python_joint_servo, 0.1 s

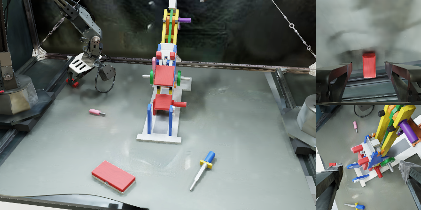R joints -48 -3 -5 40 74 -13, 221 -91 348, -16 71 -69, 73 -38 -57, 66. L joints 37 8 43 26 61 33, 201 345 28, 10 47 -87, -97 25 3, 53. Camera -745 -87 587, 82 11 -56, 13 -99 0
right.servo_j([-0.844, -0.051, -0.081, 0.706, 1.297, -0.221])
right.gripper.move(0.066)
left.servo_j([0.639, 0.141, 0.747, 0.460, 1.066, 0.574])
left.gripper.move(0.053)

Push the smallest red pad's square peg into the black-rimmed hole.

left.servo_j([0.639, 0.164, 0.751, 0.468, 1.045, 0.552])
